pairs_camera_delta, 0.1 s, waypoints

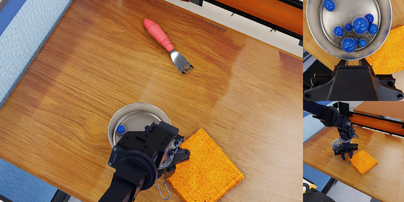R 9 113 738, 0 40 92, 95 -30 13, 23. Camera 779, 0 -42 -91

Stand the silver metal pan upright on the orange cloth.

position x=+27 y=+1 z=+0 rotation rx=-1.0 ry=-3.8 rz=-7.1 grip=-23
